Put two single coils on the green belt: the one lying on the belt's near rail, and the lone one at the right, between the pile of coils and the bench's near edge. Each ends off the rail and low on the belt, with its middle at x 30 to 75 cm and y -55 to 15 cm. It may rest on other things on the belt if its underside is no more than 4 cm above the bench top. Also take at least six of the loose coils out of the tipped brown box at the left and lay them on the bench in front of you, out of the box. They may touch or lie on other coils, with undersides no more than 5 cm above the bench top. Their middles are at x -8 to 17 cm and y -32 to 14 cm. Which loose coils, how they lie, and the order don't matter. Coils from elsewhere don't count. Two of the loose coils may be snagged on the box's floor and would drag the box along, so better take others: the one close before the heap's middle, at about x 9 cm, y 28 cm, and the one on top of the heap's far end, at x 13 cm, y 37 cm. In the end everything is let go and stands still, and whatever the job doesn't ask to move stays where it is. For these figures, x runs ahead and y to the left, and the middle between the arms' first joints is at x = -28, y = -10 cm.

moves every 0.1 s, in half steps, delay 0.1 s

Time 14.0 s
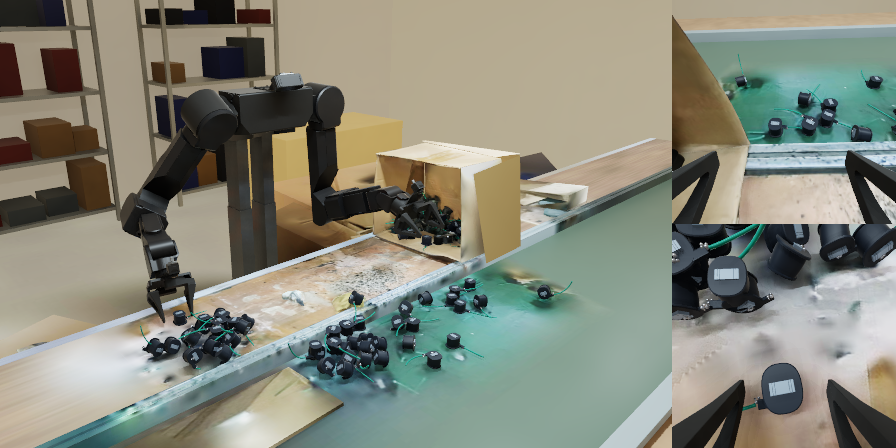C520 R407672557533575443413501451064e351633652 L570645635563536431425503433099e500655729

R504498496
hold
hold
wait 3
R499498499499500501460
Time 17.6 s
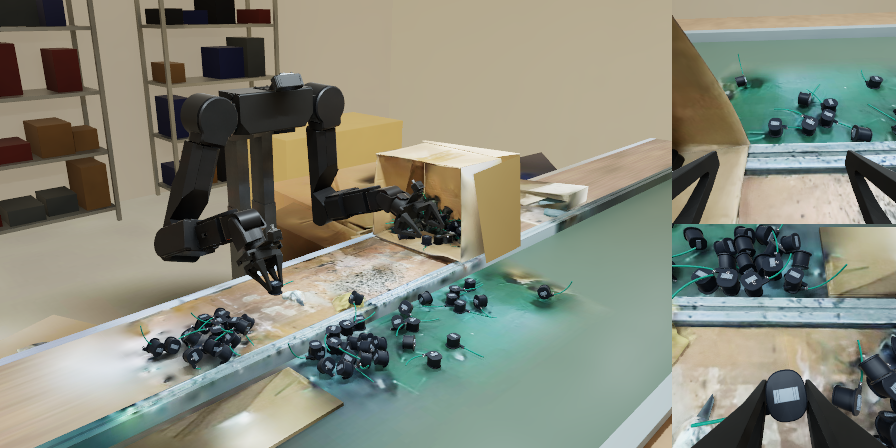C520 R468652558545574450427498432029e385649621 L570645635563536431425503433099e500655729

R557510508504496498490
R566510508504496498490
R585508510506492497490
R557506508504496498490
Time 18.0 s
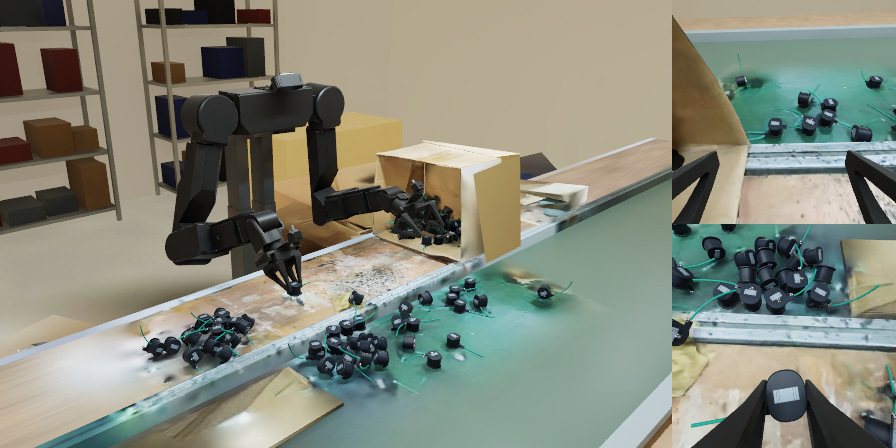C520 R479653558547574451429498429029e394650617 L570645635563536431425503433099e500655729

R553510507503496500490
R566510508503494500490e547500483
R585508510504492498490e564500477
R558504507
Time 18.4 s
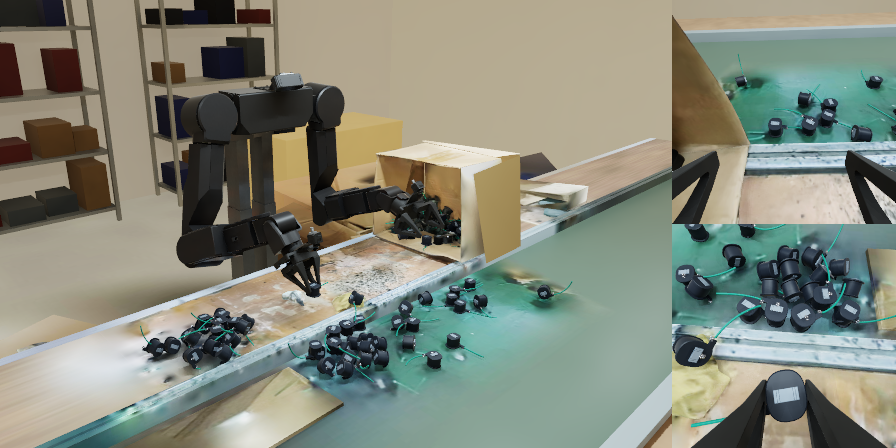C520 R491654559548575454432498427029e403650614 L570645635563536431425503433099e500655729

R557508508504496498490
R567510509503496500490
R588504510503494497490
R563502511503494497490
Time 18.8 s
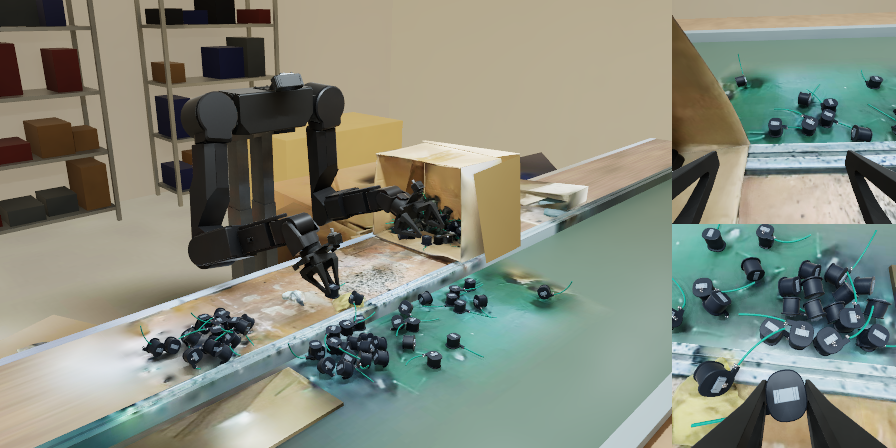C520 R502654559549575455434498425029e412649610 L570645635563536431425503433099e500655729

R554510508503494500490
R564510507
R587506511504494498490
R566502516503492497490
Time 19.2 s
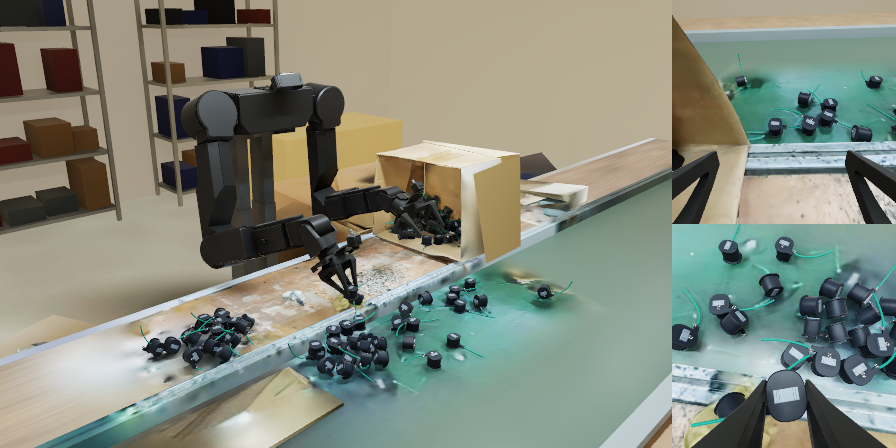C520 R513655558551574457437498423029e421648608 L570645635563536431425503433099e500655729

R557508511503494500490
R564514509504494501490
R586508512504492498490
R563500514503494497490
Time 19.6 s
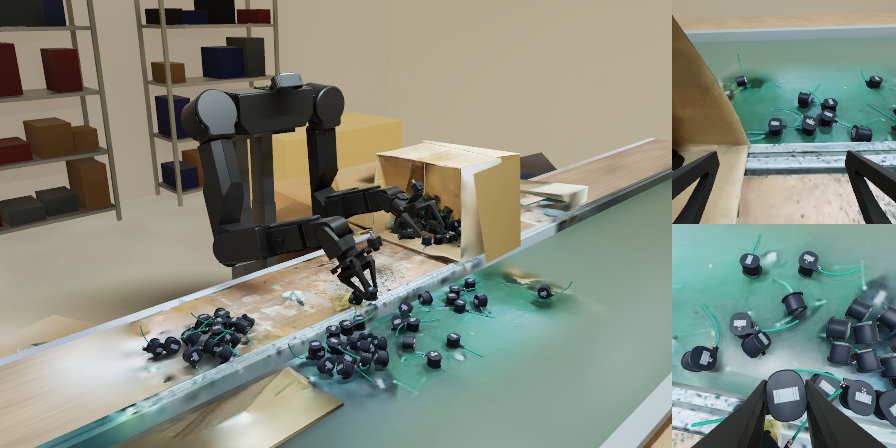C520 R525656559553574459440499420029e430646606 L570645635563536431425503433099e500655729

R555512514503496500490
R566520511501494501490
R584520517504492501490e563470484
R560508517503494500490e540476485
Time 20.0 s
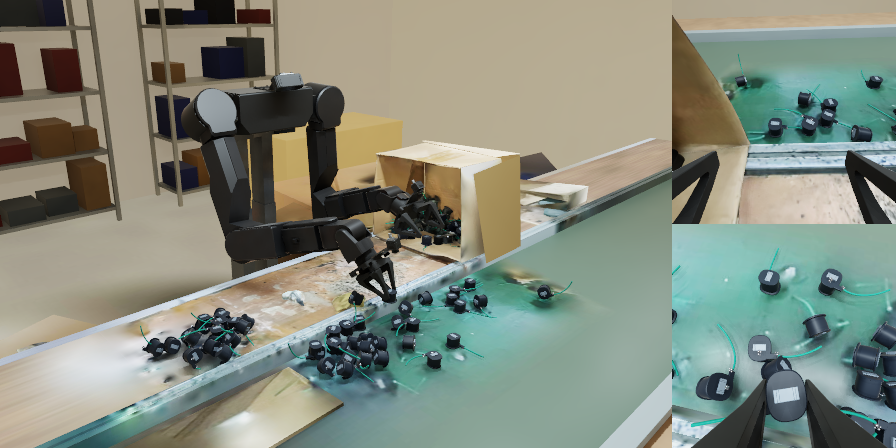C520 R537658559555574461443499418029e438643604 L570645635563536431425503433099e500655729

R552518511501494501490
R560532511503494500490
R577536519506492503490
R559520524504494501490
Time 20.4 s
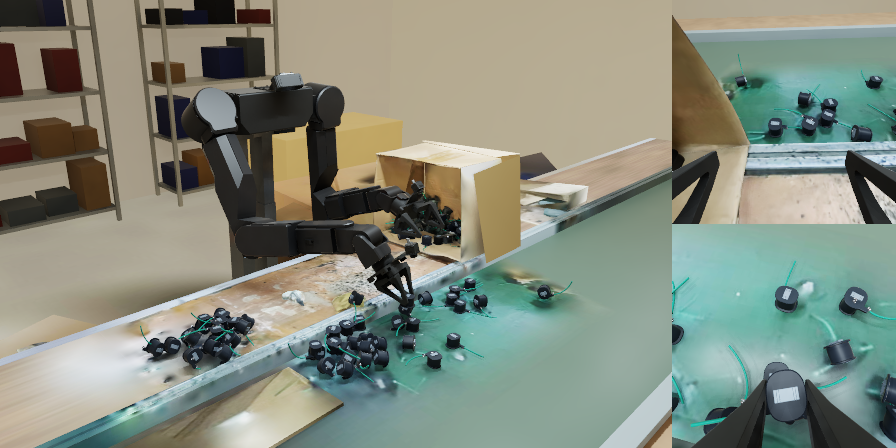C520 R547661558556574462445498416029e446638601 L570645635563536431425503433099e500655729

R556522521504494501490
R560532514504494501490e550462489
R566534516506494503490e560452487
R555524517500494503490
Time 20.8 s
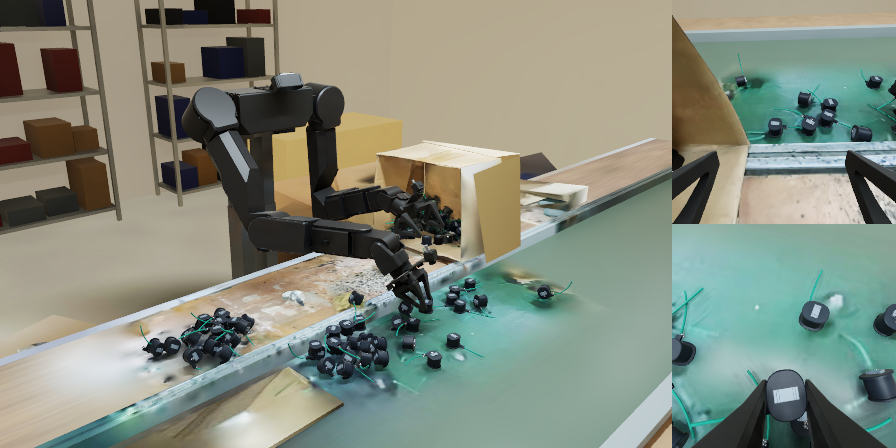C520 R559666559558573464449498414029e456631600 L570645635563536431425503433099e500655729

R532534521
R517540520506498503490
R511538518
R515524516
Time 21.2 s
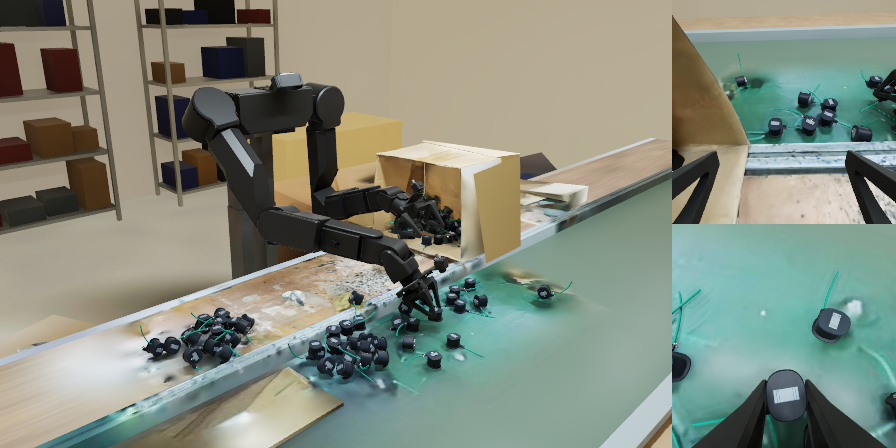C520 R562671559557574465449498414029e461627599 L570645635563536431425503433099e500655729

R519512520
R518510522e515486498
R517512520e514486496
R509512508
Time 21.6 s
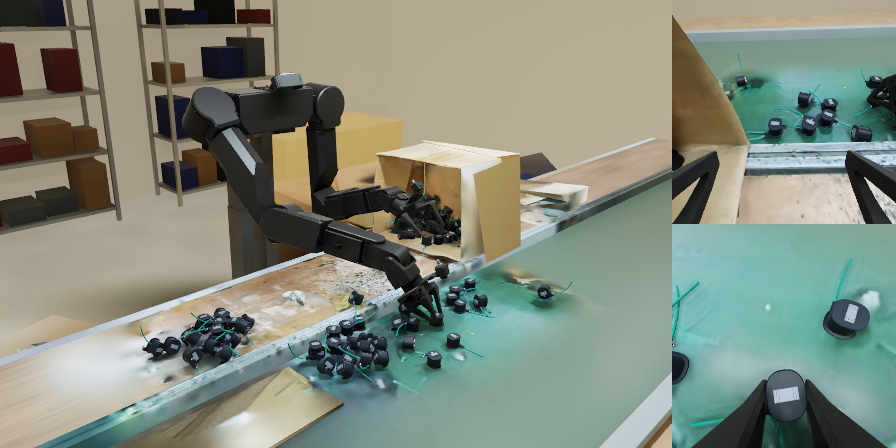C520 R564675561558575467450501414029e463625599 L570645635563536431425503433099e500655729

R507516507
R507510507
R508504512
R511500518
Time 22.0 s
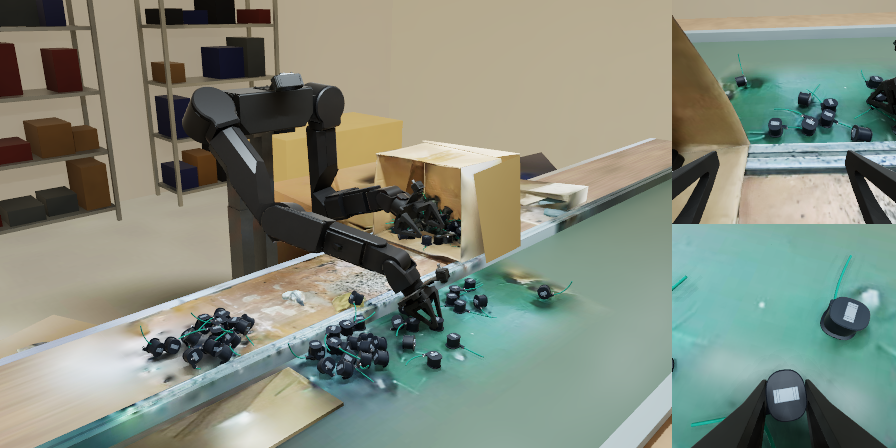C520 R564677559557575466449499414029e464624598 L570645635563536431425503433099e500655729

R511500518
R511500518
R511500518
R511500515
R506500511
R503500503
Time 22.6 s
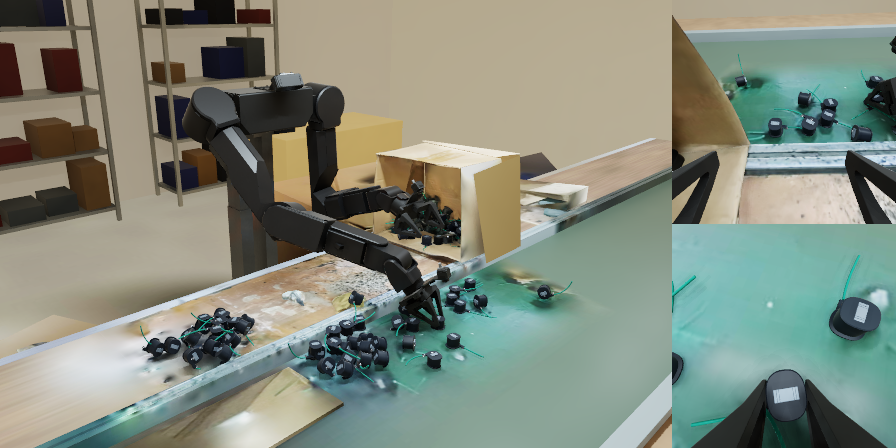C520 R565677561557575467450500413029e464624598 L570645635563536431425503433099e500655729

hold
hold
R500498500500500500538
R500498500500500500538
R501498499499500499532
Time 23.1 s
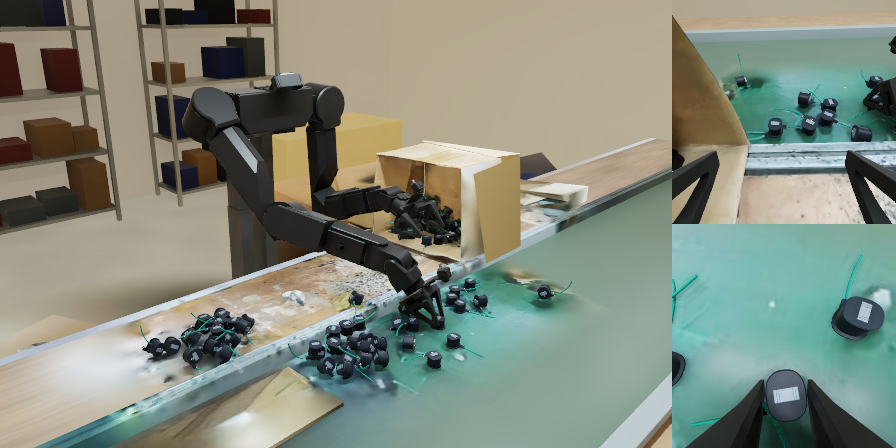C520 R565677561557575467450500413043e465624599 L570645635563536431425503433099e500655729

R499500499500500500512
hold
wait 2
R490466505
R481432510
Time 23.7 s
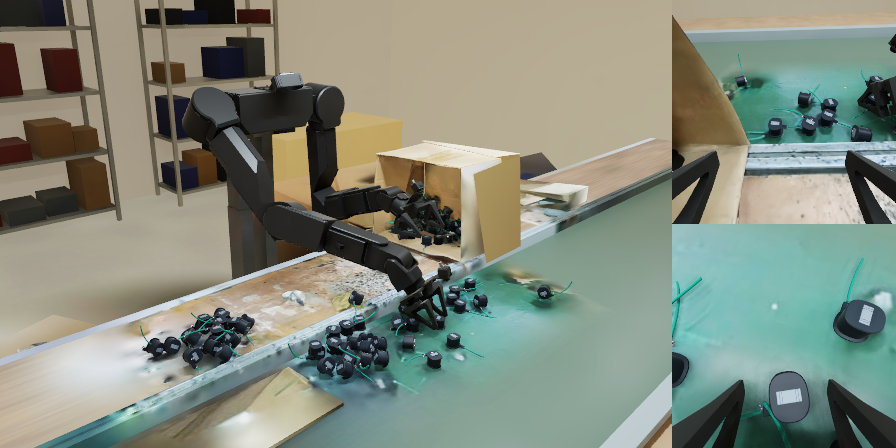C520 R565676562557576467450500413065e464625599 L570645635563536431425503433099e500655729

R454416515497508494500
R412438515497518497500
R409460523498516496500
R426464522497512497500
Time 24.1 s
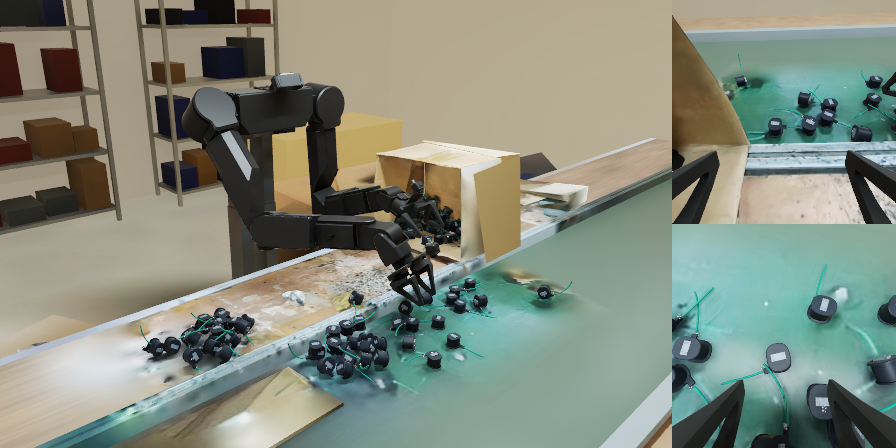C520 R555662565553576463442500418065e455632600 L570645635563536431425503433099e500655729

R439458520497512497500e449524497
R462474512497506497500e464510489
R450490511497504500500
R430500518503512503500
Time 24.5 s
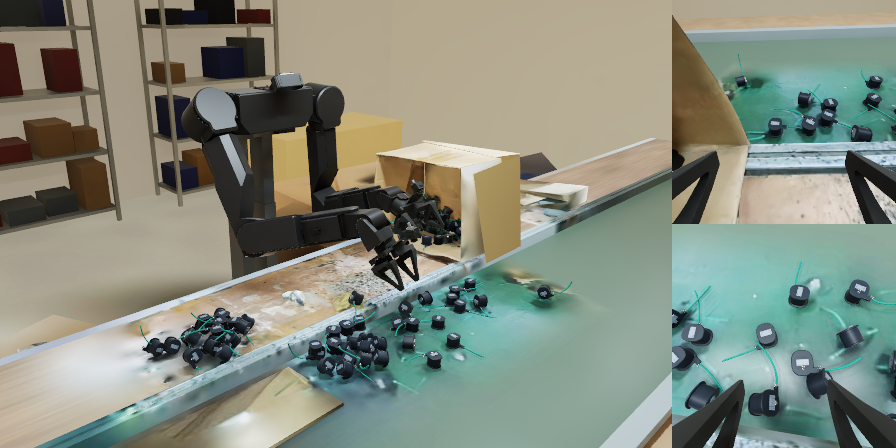C520 R545654567551575458436500423065e446637600 L570645635563536431425503433099e500655729

R420498520499514501500
R423502520499512501500
R423504522500512500500
R423510520500512500500
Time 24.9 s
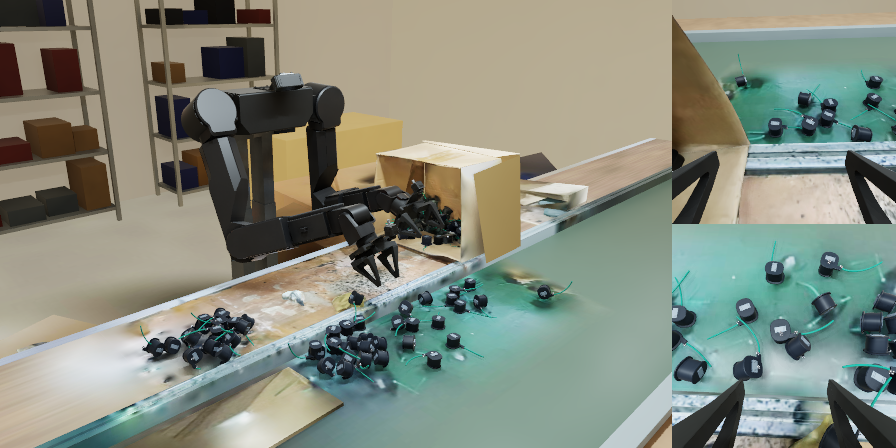C520 R530653571545576452427500432065e438642603 L570645635563536431425503433099e500655729

R447510517
R455510514499504501500
R457508509499508501500
R454514512500506503500
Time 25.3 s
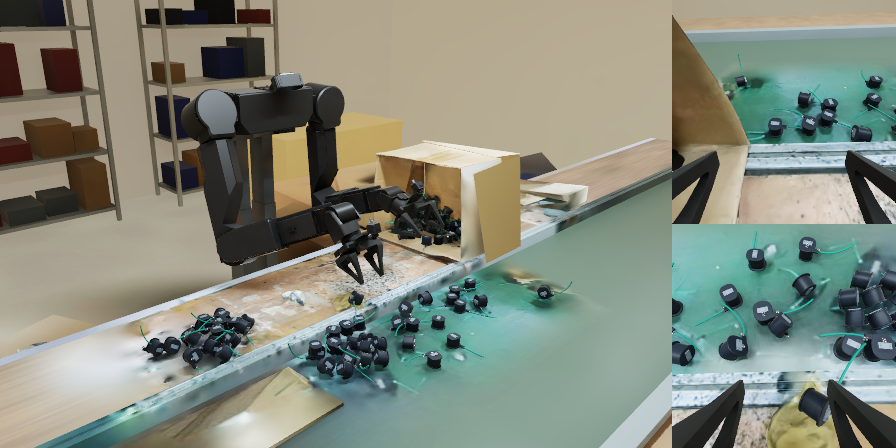C520 R523653573544575450424501435065e432645605 L570645635563536431425503433099e500655729

R458516511500504503500
R465510506500504503500
R471510506
R473510506500502503500
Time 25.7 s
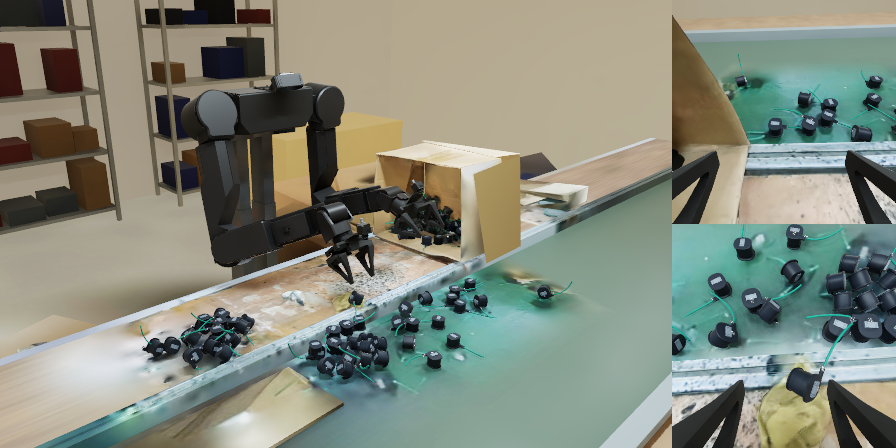C520 R517654575542576450422501437065e428647607 L570645635563536431425503433099e500655729

R469512504499504504500
R469514504
R473512506500502503500
R478512504
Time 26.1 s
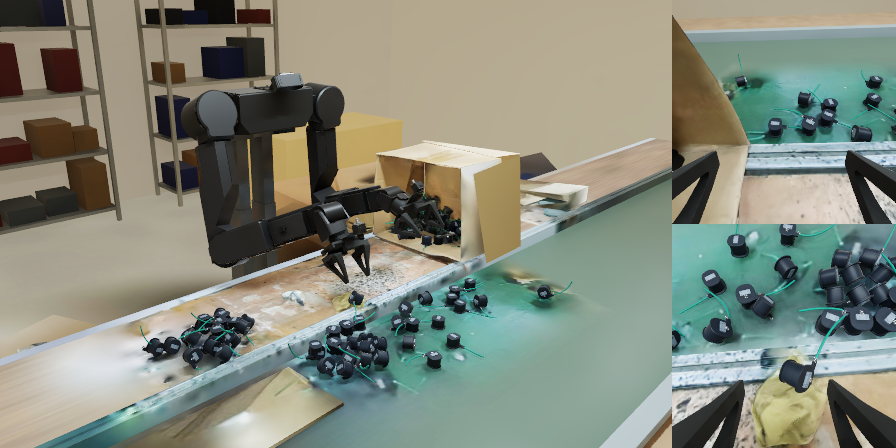C520 R515654575540576449421501439065e426647608 L570645635563536431425503433099e500655729

R483510504
R486510501
R486510501
R486510501
R486512501
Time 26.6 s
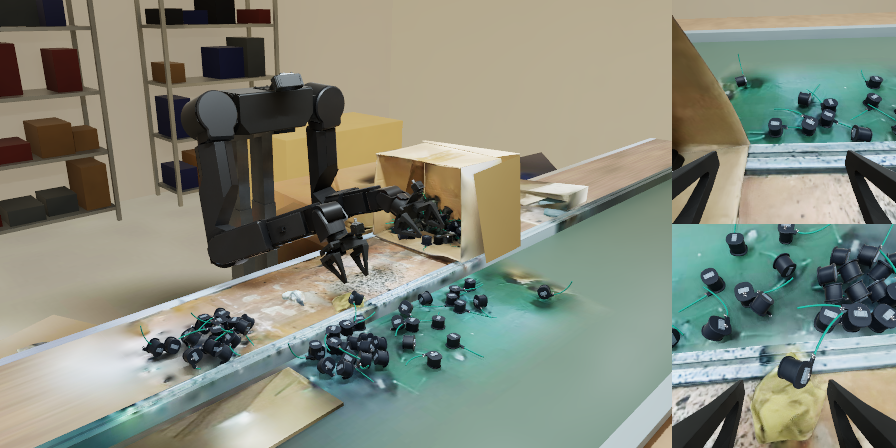C520 R514655576540576449421501439065e425648608 L570645635563536431425503433099e500655729

R489508501
R494504500
hold
hold
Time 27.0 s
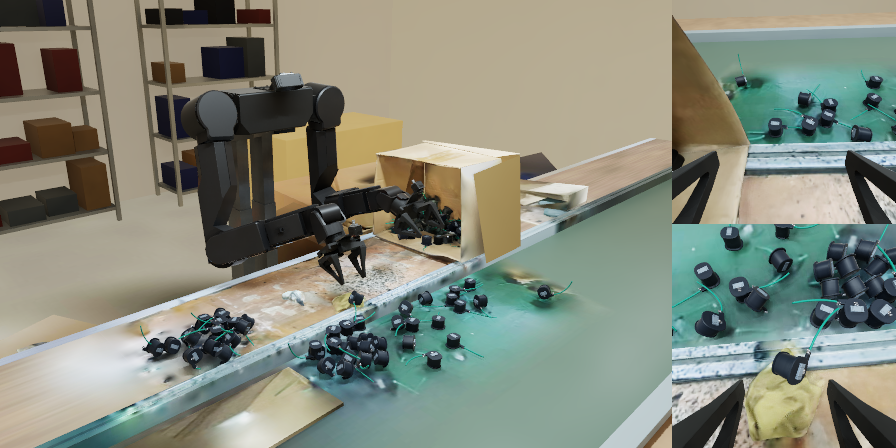C520 R512656576539576448420500439065e424648609 L570645635563536431425503433099e500655729

hold
R502518491500512500500
R508530485500522500500
R514544491506522503500
R519530503507512501500
R513522498503510500500
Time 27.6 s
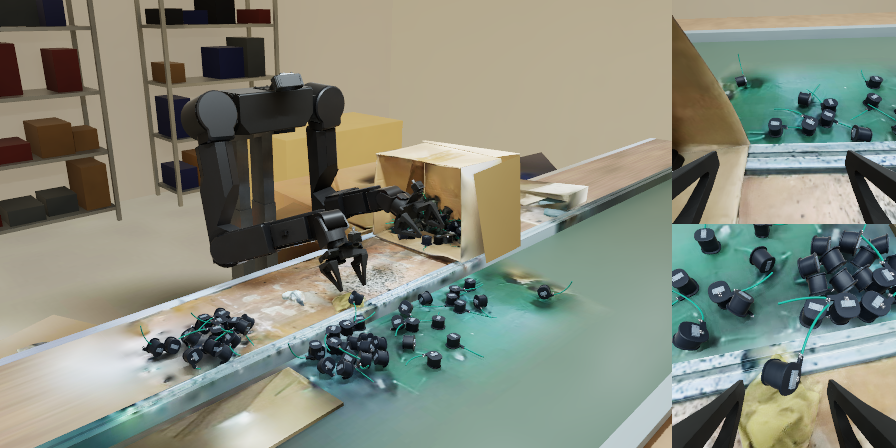C520 R512661573532576444414499449065e427649611 L570645635563536431425503433099e500655729

R509518490501512499500
R513522498504512501500
R514518499504510501500
R517514496504510498500
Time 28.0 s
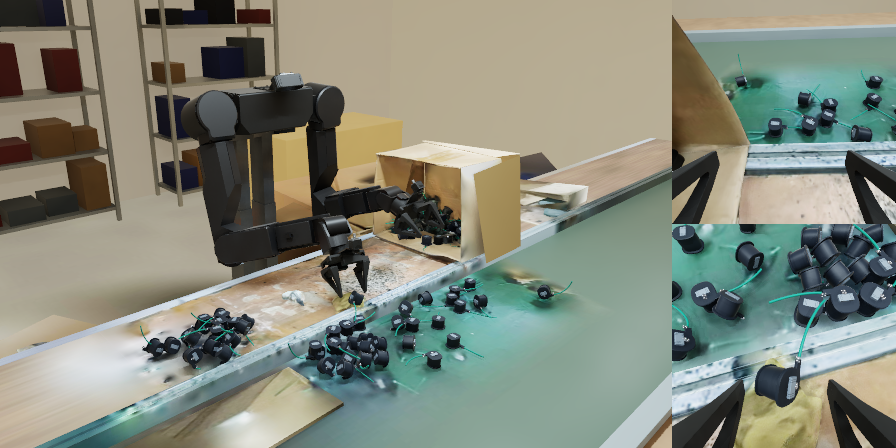C520 R512664571528576441410498456065e429649613 L570645635563536431425503433099e500655729

R515512495503510497500
R515514498503510500500
R514508499503506500500
R516500501
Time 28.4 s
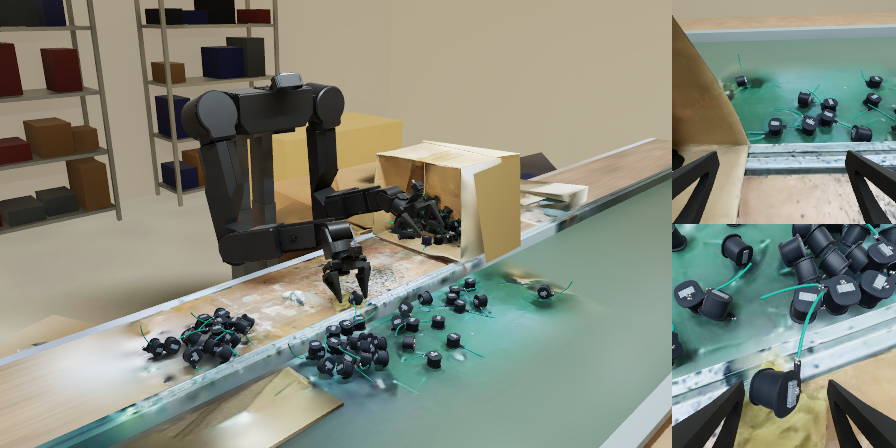C520 R512667571524576440408498461065e431649615 L570645635563536431425503433099e500655729

R514494499
R514494499
R514494499
R514494499
R514492499
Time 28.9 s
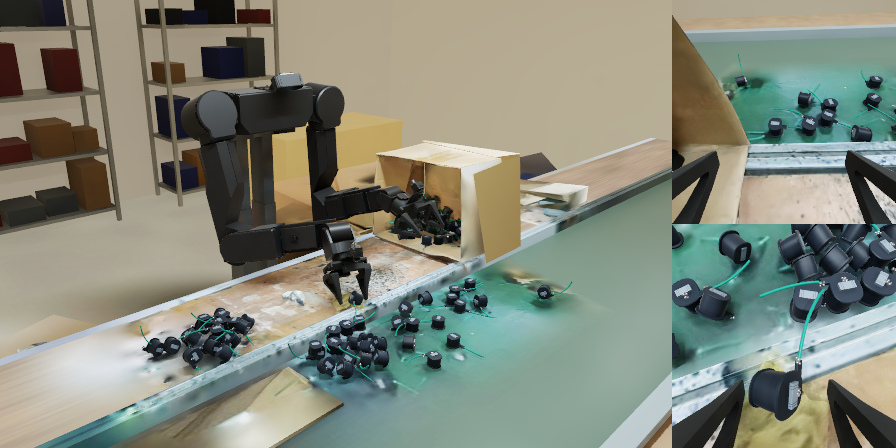C520 R512668571523577440408498462065e432649615 L570645635563536431425503433099e500655729

R510492498
R504498498
hold
hold
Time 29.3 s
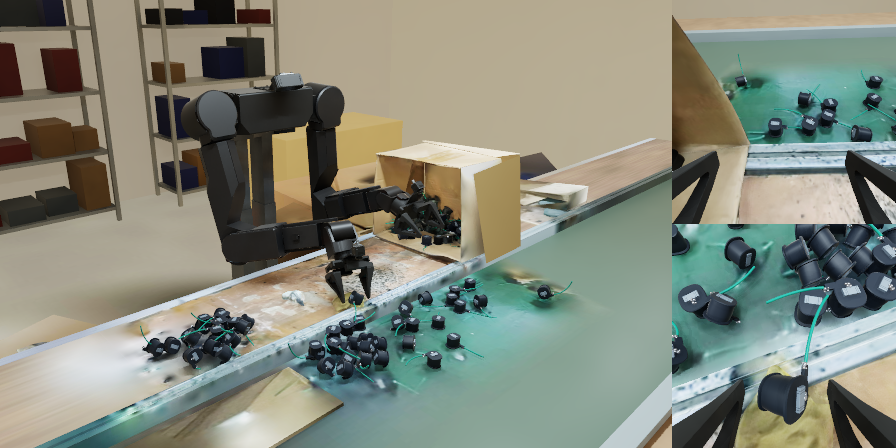C520 R514667570524576440407499462065e433649615 L570645635563536431425503433099e500655729

hold
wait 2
R500500500500500500460
R500500500500500500460
R500498500500500500460
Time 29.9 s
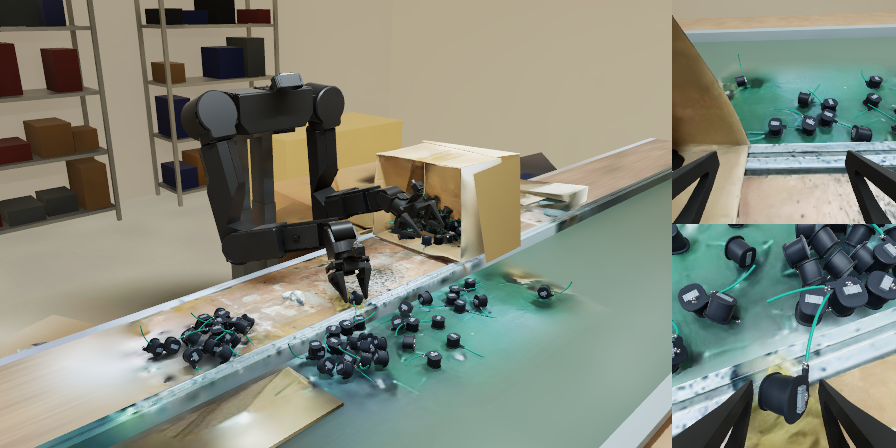C520 R514666570524576440407499462042e433649615 L570645635563536431425503433099e500655729

R500502503500500500468
R500504503500500500477
R499504504501500501477
R497504503501500501477
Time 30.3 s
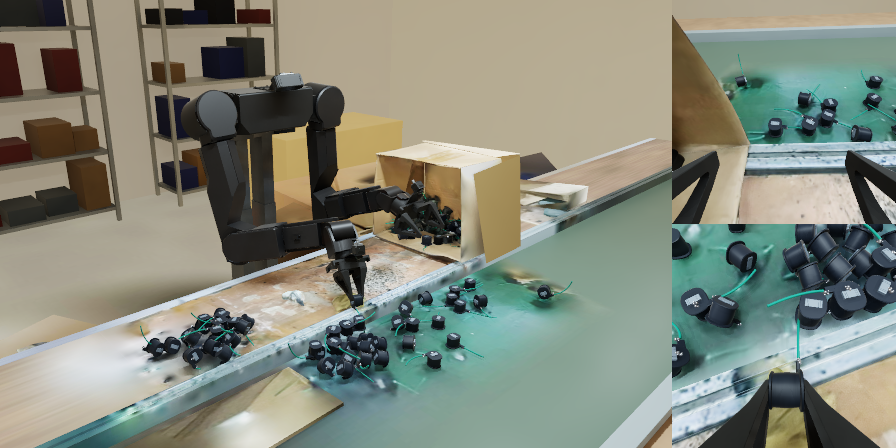C520 R514666570524576440407500462025e434649615 L570645635563536431425503433099e500655729

R496476504
R495448506
R531452501496488496490
R568460494493476493490
R559480497494480497490
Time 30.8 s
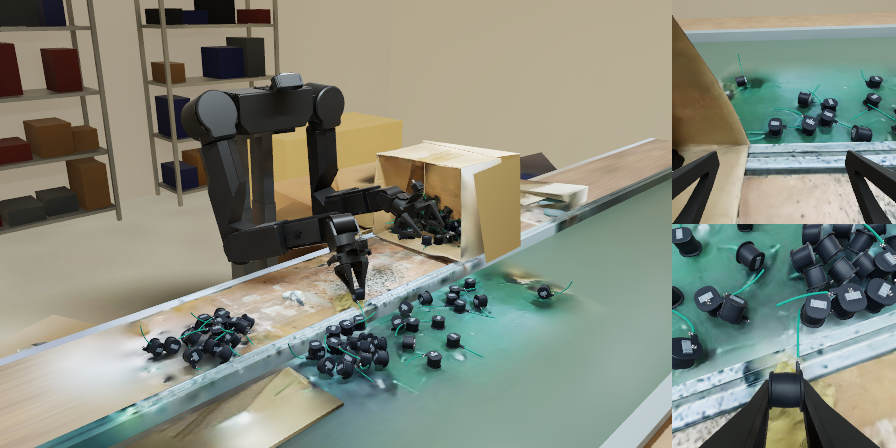C520 R517662572526578443409500458024e436648614 L570645635563536431425503433099e500655729

R559492500497482500490
R570500506500476500490
R561492501496480499490
R559488500496480499490e531472469
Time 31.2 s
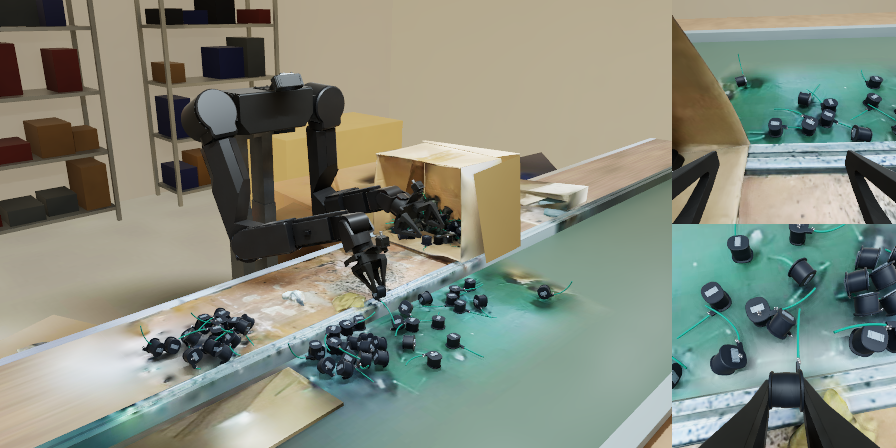C520 R530661572535577447417500445024e442644610 L570645635563536431425503433099e500655729

R568496502500476500490e534468466
R555490490493480502490
R556492491496482502490
R568500502500476500490
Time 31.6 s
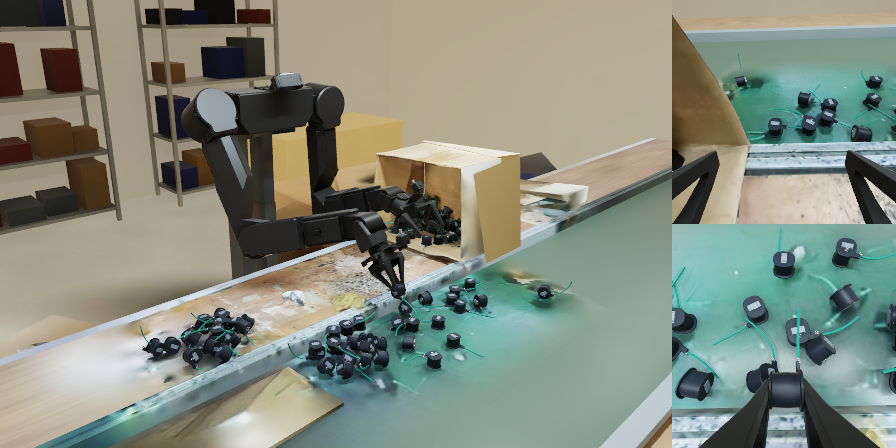C520 R542661573543577453427500432024e448640605 L570645635563536431425503433099e500655729

R555494501499482499490
R552496496497482500490
R562506500497476500490e535458470
R549502496496484502490e532460470
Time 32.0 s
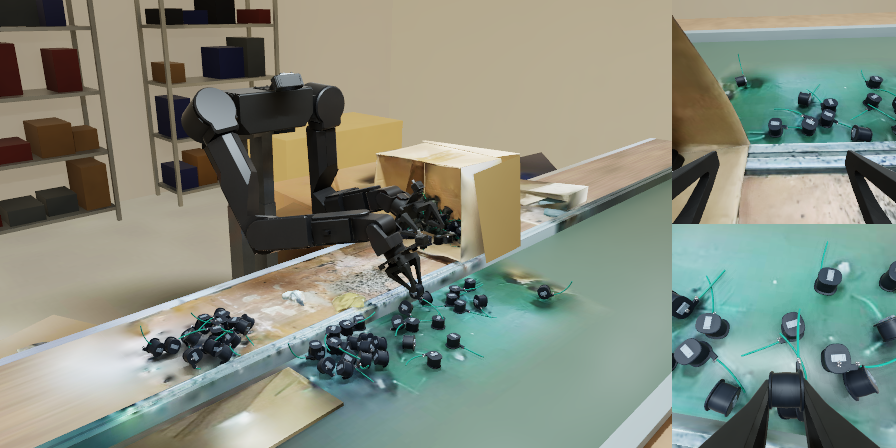C520 R554662575551577462439502421024e454635603 L570645635563536431425503433099e500655729

R546508493493482502490
R551526497497480500490
R547534499499484504490
R530518497499490504490
